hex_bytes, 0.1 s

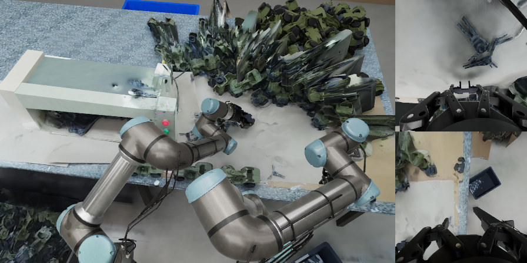R 475 1037 478, 0 100 0, -7 -1 -100, 87. L 264 1233 869, 70 67 24, -32 0 95, 64. Camera 1269, 0 84 54, 100 0 0

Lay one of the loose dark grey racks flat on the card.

8008008008008008000008017FC7FD800800800BBE
